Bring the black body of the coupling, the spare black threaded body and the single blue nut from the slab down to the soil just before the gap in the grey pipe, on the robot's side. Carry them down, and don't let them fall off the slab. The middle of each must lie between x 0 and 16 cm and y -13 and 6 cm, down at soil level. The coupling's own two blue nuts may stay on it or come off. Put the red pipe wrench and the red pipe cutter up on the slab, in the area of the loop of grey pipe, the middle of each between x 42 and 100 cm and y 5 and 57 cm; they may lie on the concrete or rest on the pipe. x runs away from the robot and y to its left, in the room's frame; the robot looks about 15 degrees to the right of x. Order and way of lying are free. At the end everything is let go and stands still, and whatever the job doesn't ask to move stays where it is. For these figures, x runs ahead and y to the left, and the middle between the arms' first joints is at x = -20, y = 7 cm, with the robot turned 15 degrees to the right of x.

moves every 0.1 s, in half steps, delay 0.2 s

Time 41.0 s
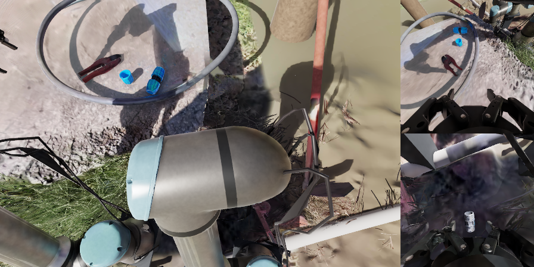C565 R481746288499599488400500508087 L327621379534594508482515403088

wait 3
R500494506
R506480521502502499500
R514460544502504499500
R526432571504508500500
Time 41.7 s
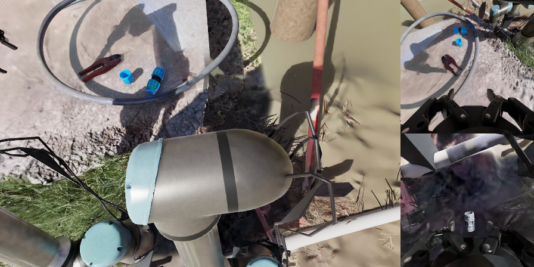C565 R481746288499599488400500508087 L327621379534594508482515403088

R540400592506512500500
R555368608506514500500
R567334612508516497500
R578304608508518497500
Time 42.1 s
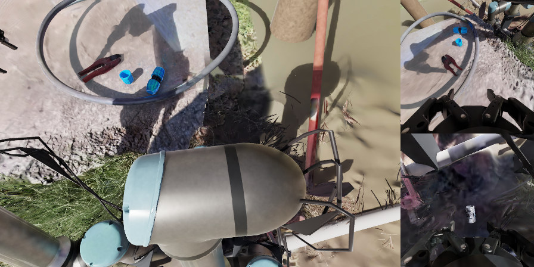C565 R483739295499599489401500511087 L327621379534594508482515403088

R588280593509520497500
R571324565508516497500
R572314546508516497500
R574308526508514497500
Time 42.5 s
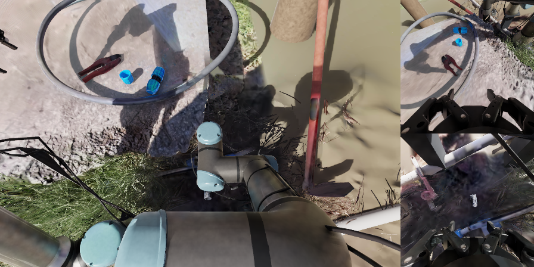C565 R492717308499600492402500518087 L327621379534594508482515403088

R576294508508516497500
R572292493508516497500
R564306478506514498500
R553336470505512496500
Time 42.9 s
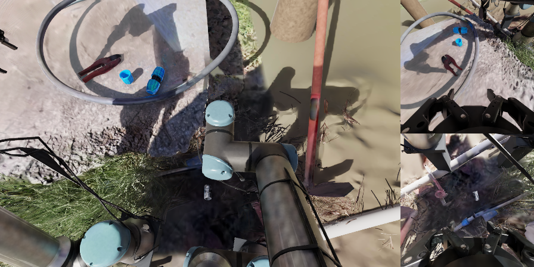C565 R500695312500600495403501524087 L327621379534594508482515403088

R538376471503510497500
R524420478503506497500
R514452486
R508476493
